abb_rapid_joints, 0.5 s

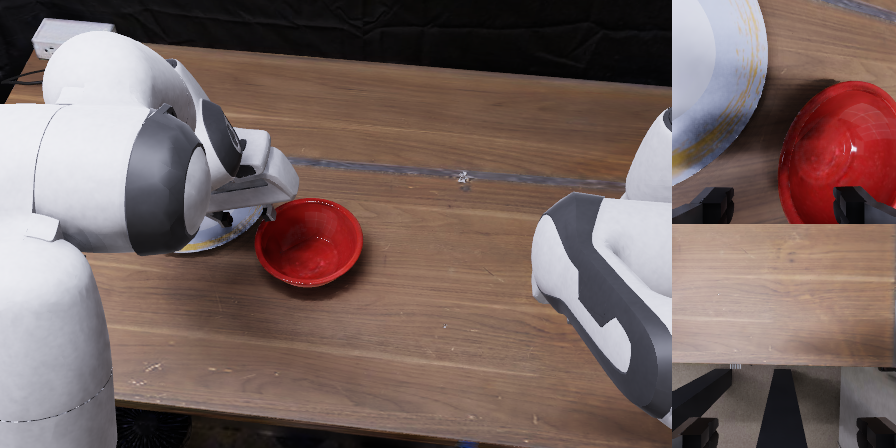R joints -1 -38 0 -159 0 120 44, 324 -254 293, -4 -1 -100, 1 -100 1, 78. L joints -1 26 1 -121 -34 142 72, 570 211 96, 0 -34 -94, 0 -94 34, 57. Camera -184 -5 1067, 61 7 -79, 11 -99 0
T_ROB_R: MoveAbsJ [-0.7,-37.6,0.2,-159.2,-0.4,119.7,44.2], vmax, fine, tool0;
T_ROB_R: g_MoveTo 78.0;
T_ROB_L: MoveAbsJ [-1.2,26.1,0.8,-120.7,-33.9,141.8,72.3], vmax, fine, tool0;
T_ROB_L: g_MoveTo 56.9;

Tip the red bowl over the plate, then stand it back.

T_ROB_L: MoveAbsJ [-1.4,32.9,-2.0,-119.0,-36.3,147.4,73.6], vmax, fine, tool0;
T_ROB_L: g_MoveTo 55.7;
